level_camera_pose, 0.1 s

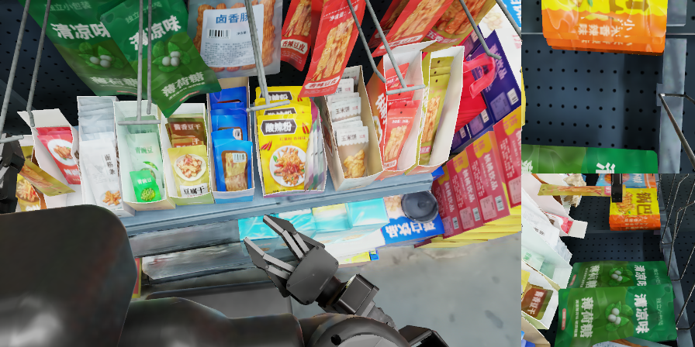R 5 523 95, -76 0 65, 65 0 76, 39. L -404 460 217, -9 4 100, 100 -3 9, 54. Camera 753, 1 94 35, 100 -1 0
R501631274424500565565500576039 L399615304491504600600497509054

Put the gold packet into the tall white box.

R501631274423500564564500577040 L397621310489505599599500511013
